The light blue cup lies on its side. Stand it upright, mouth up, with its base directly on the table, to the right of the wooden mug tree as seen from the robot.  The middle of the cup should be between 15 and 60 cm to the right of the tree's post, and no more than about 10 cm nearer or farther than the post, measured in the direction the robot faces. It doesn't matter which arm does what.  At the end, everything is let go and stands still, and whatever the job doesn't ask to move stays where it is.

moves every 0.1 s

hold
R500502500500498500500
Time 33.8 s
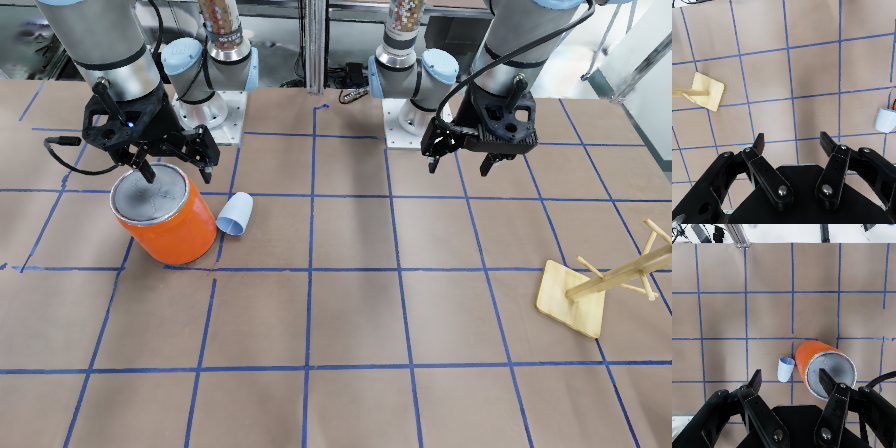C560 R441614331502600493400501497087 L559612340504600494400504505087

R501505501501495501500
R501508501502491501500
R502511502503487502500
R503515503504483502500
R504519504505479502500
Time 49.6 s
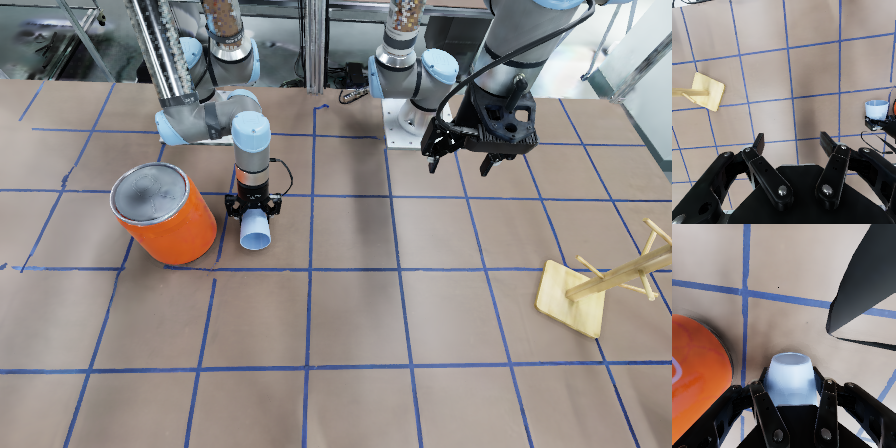C560 R454698359488598483597515518068 L559612340504600494400504505087

R504501499500495500490
R504501499500495500490
R504501499500496500490
R503500499
R502500499
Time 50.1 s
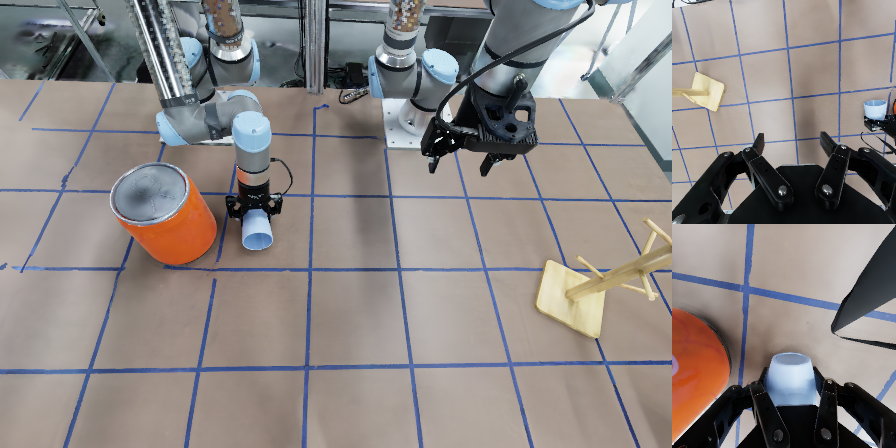C560 R455699359489598482596515522068 L559612340504600494400504505087

R502500500500499500520
R502500500500499500520
R502500500500499500520
R502500500500499500520
R501500500500500500520
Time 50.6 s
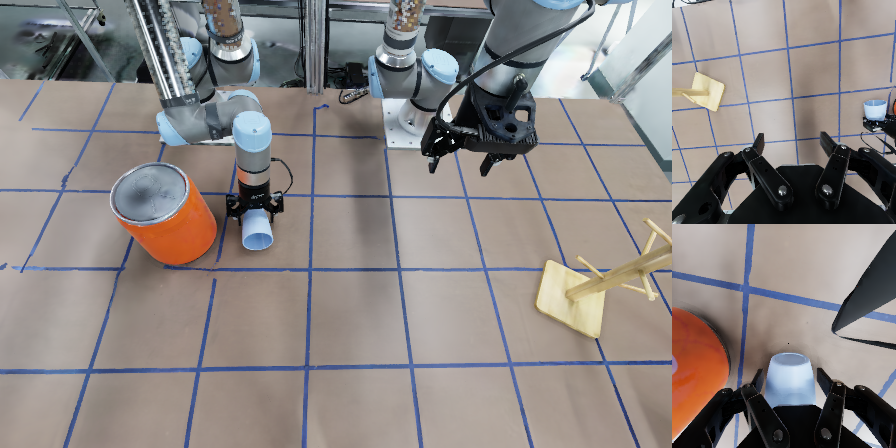C560 R455699359489598482596515523085 L559612340504600494400504505087

R501500499500500500505
hold
hold
R501498497504501501500
R501496495508501501500
R502494491515502503500
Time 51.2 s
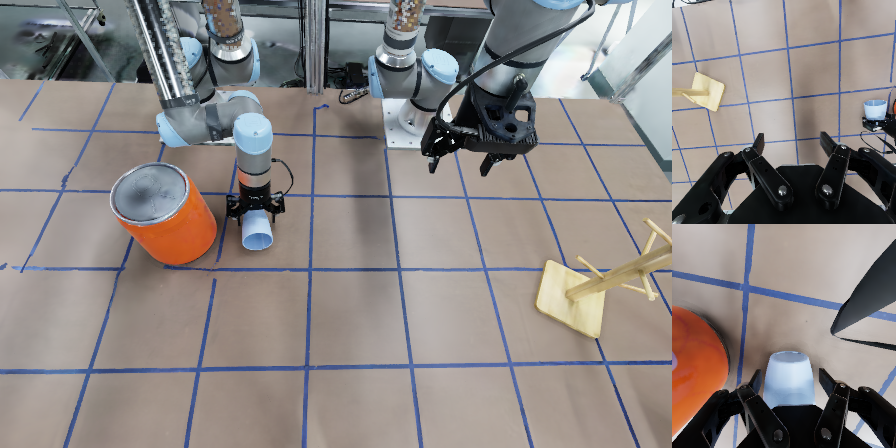C560 R455698358488598485596515523087 L559612340504600494400504505087

R502492488522504504500
R502491485527505505500
R502491484530505505500
R502492484531506505500
R502493485532506505500
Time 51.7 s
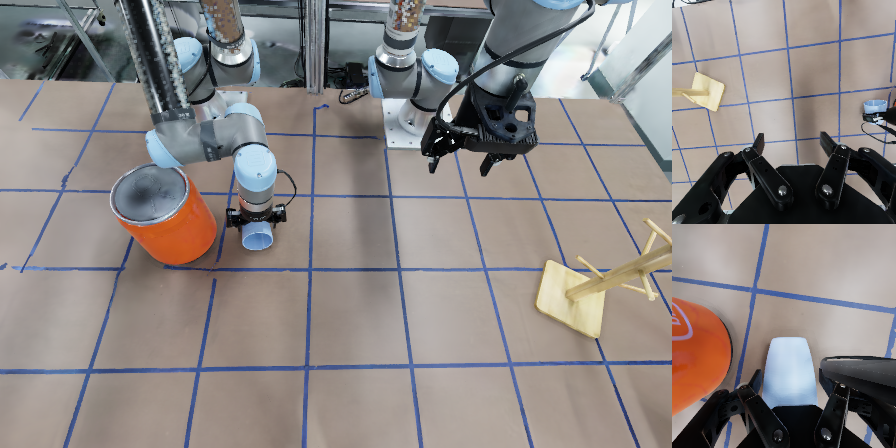C560 R456696354483598513596514523087 L559612340504600494400504505087

R502496487530506505500
R501497489529505505500
R501499492523504504500
R500499495518503503500
R500500497512502502460
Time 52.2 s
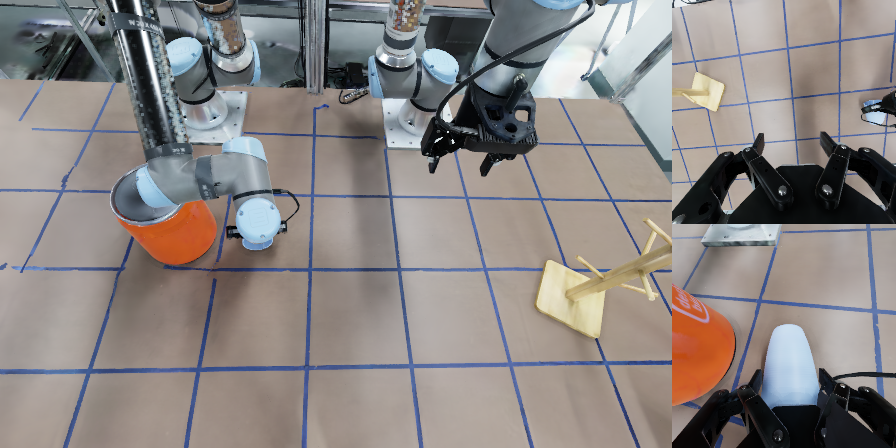C560 R457696351480590539597512521087 L559612340504600494400504505087

R499500498507501501460
R499500499504501501460
hold
R499499500501501500460
R499499500500500500460
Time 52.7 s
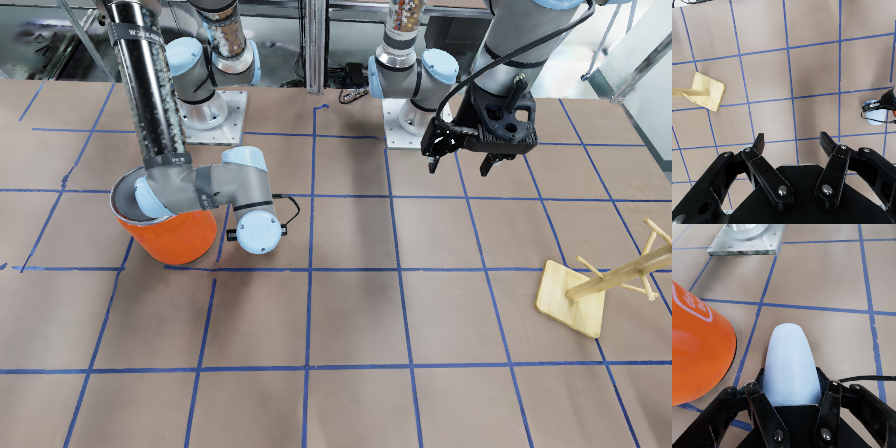C560 R457696351480587544597512521076 L559612340504600494400504505087

R499499500500500500460
R500500500500500500460
R501494499
R503489498
R508476495495500499490
R512464493490500498490
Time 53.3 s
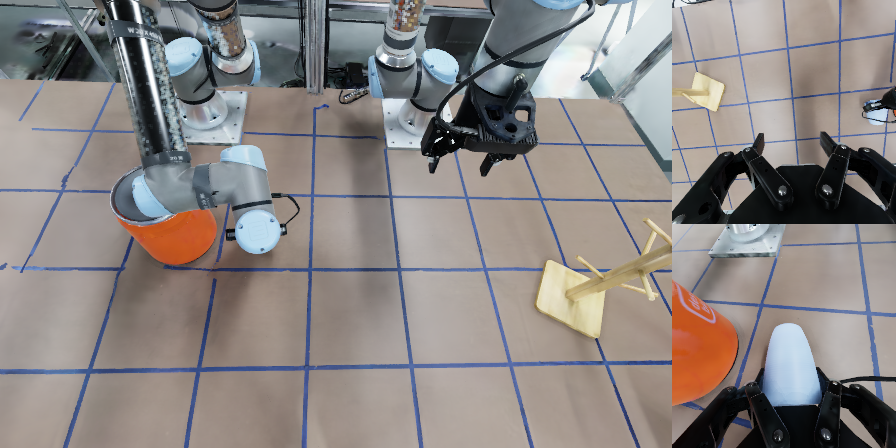C560 R457693350480588543597512521076 L559612340504600494400504505087

R517455491482500496490
R520449489476500494490
R522447488472500493490
R524445487470500493490
R526445486469500493490
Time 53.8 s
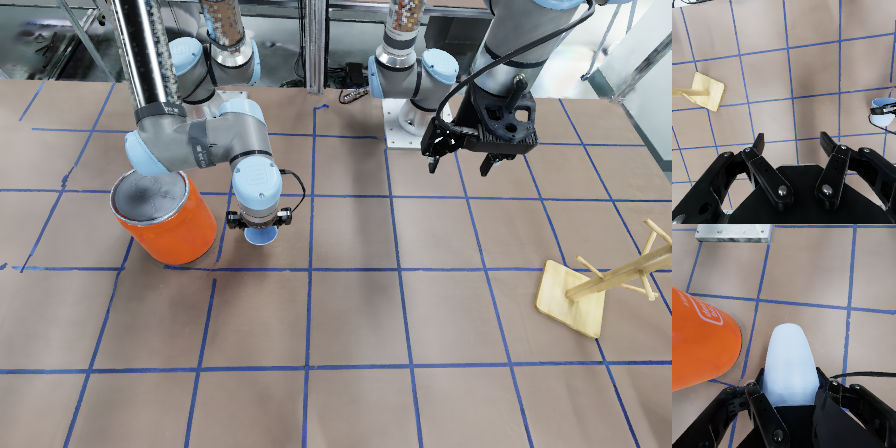C560 R463678346485597521598511518076 L559612340504600494400504505087

R528445485468500493490
R525452486472499494490
R523458488476499494490
R516471492483499496490
R510481495489500497490
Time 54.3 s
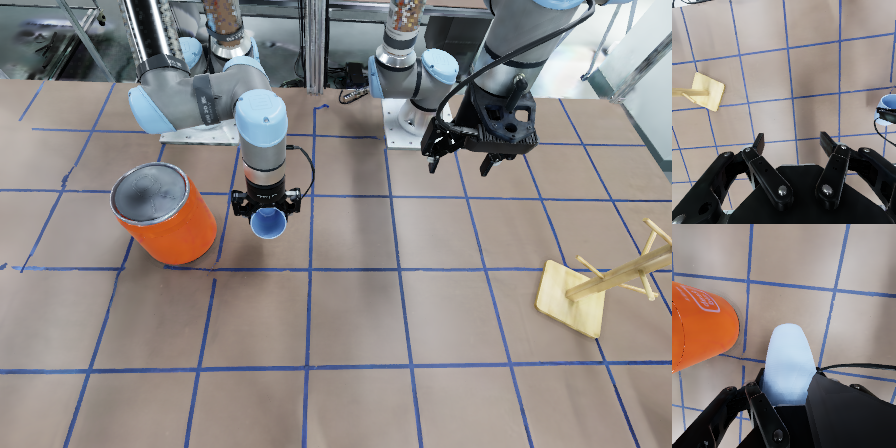C560 R470665342491599495598509515076 L559612340504600494400504505087

R506490498494500499490
R503495499497500499490
R502497500
R501498500
R501499501
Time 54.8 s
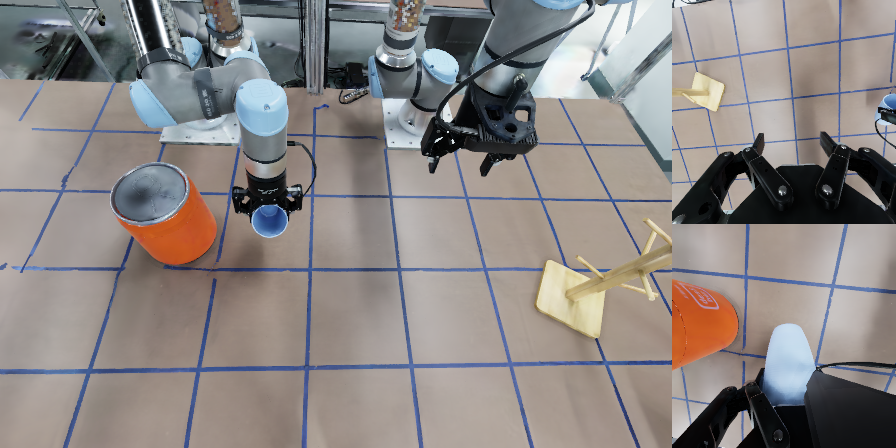C560 R471663342492599491598509515076 L559612340504600494400504505087

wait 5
R502501497499500500490
R509503489497499500490
R519507478493498499490
R531511464489496497490
R545514452485494496490
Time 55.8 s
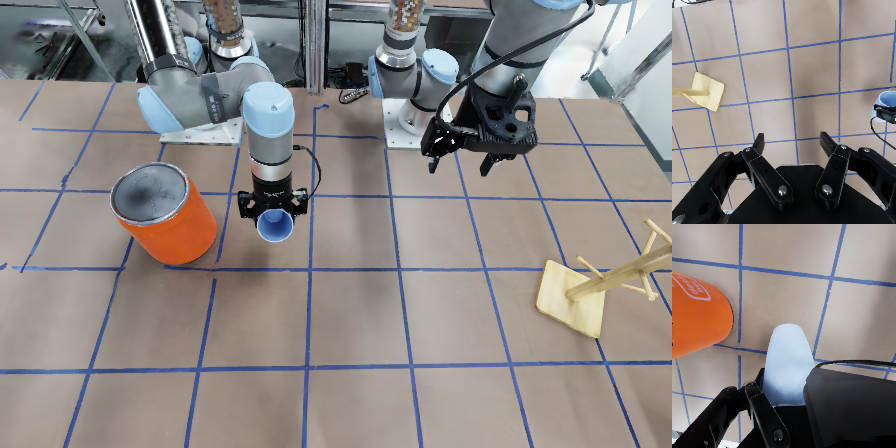C560 R475664338494599486598508516076 L559612340504600494400504505087

R557517442481493494490
R569519436477492493490
R579521433475491492490
R587522435473490491490
R592522440472490490490
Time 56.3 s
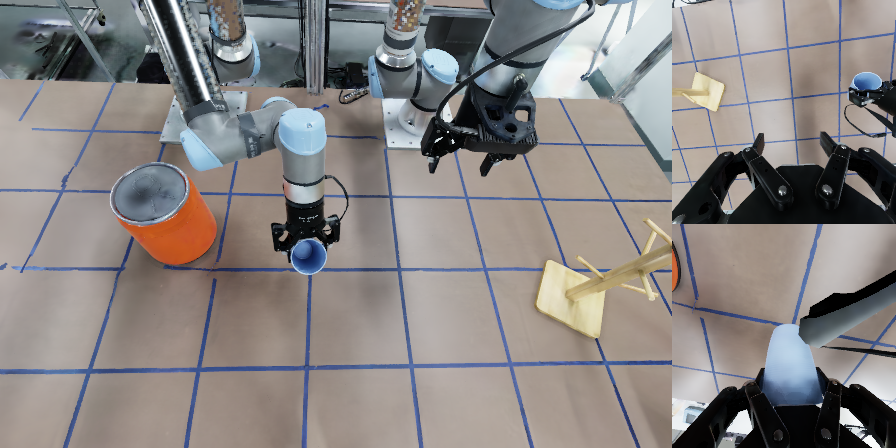C560 R496670319504593463597506523076 L559612340504600494400504505087

R594521447471490489490
R593520456471490488490
R589518466472491488490
R582517476474492488490
R573515484477493488490
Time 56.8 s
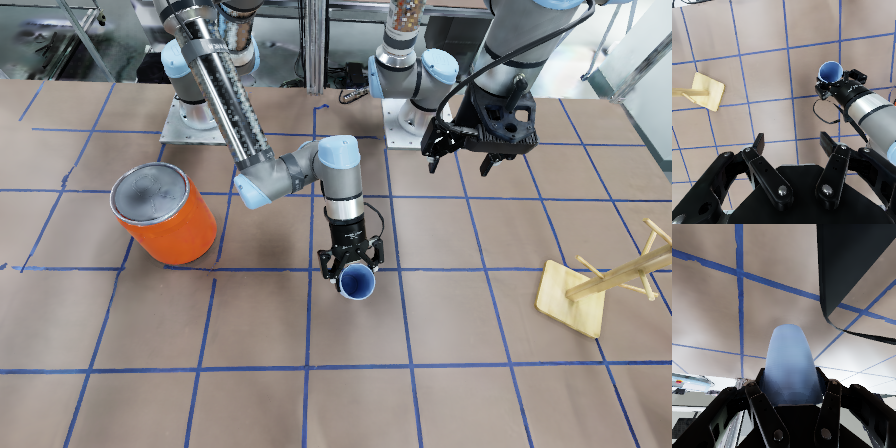C560 R524676306519577439595502532076 L559612340504600494400504505087

R562513491480494490490
R550511496484495491490
R536508499489496494490
R523506500493498496490
R513504500496499498490
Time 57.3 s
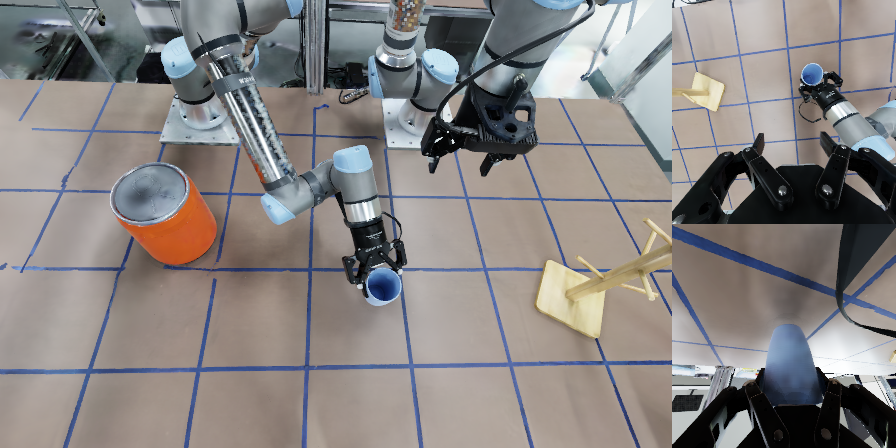C560 R538679305528565429593499537076 L559612340504600494400504505087

R506502499
R503501499
hold
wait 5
R500503500
R500507500
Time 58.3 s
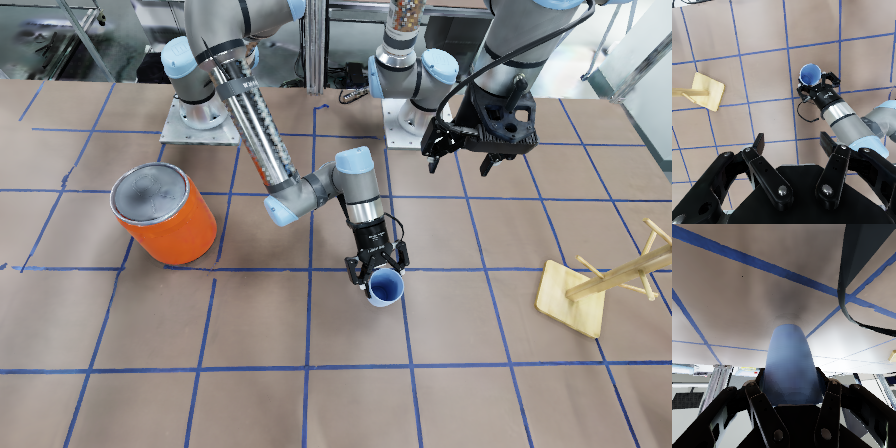C560 R539679305529563428593499537076 L559612340504600494400504505087

R500510500
R500513500
R500513500
R499513500
R499510500
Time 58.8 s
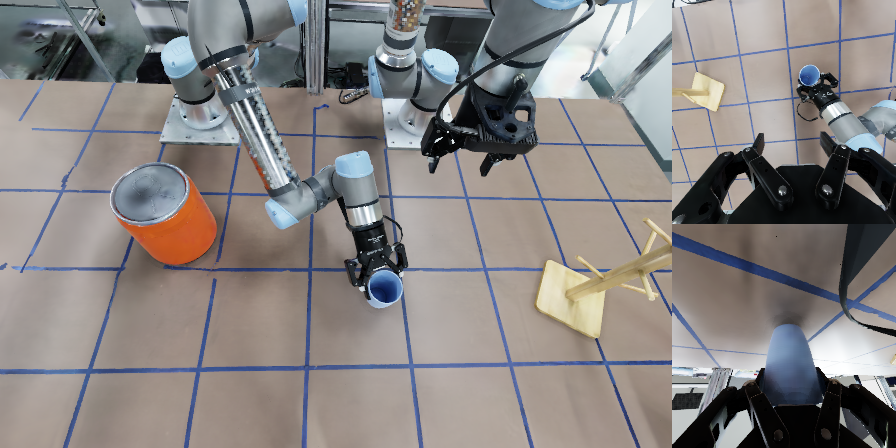C560 R539683305529563428593499537076 L559612340504600494400504505087

R499508500
R499505500500500500514
R499503500500500500511
R499502500500500500511
R499501500500500500511
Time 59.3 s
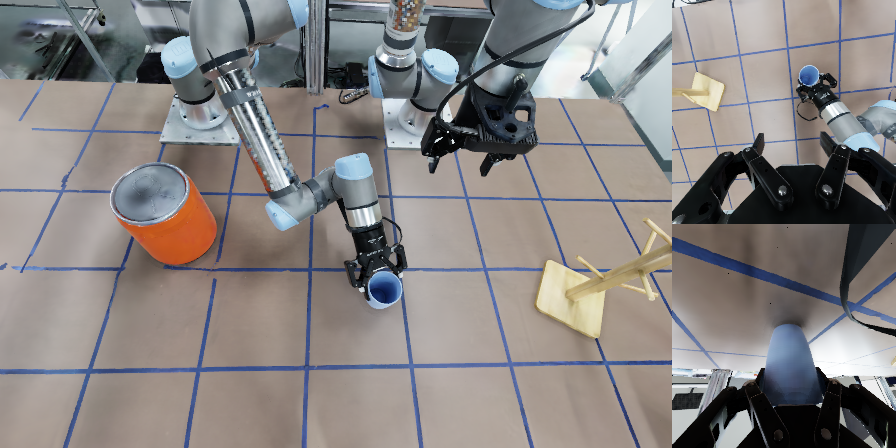C560 R539684305529563428593499537082 L559612340504600494400504505087

R498497503500500500511
R497494505
R495484512
R493473518
R491465523
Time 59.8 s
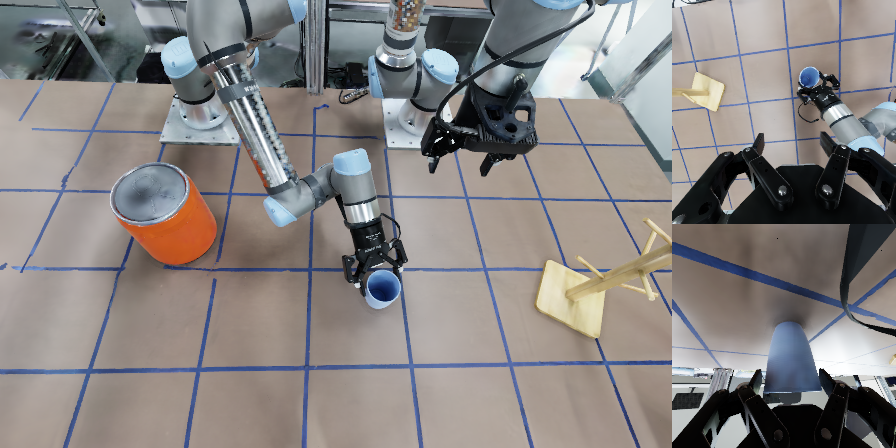C560 R538681307529563428593499537087 L559612340504600494400504505087

R490460528
R489457530
R488456532
R489460528
R491465525
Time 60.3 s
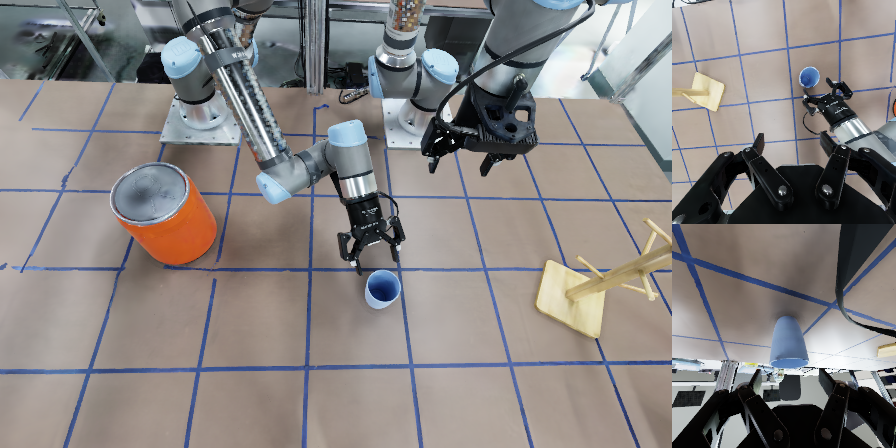C560 R534670315529563428593499537087 L559612340504600494400504505087

R494475517
R496484511
R498491507
R499495504
R500497502
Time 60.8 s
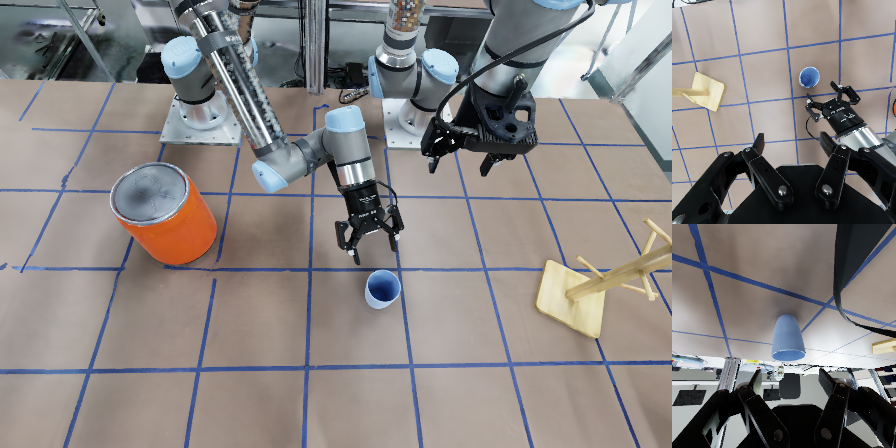C560 R533665319529563428593499537087 L559612340504600494400504505087

R500497501
R501498501
hold
hold
hold
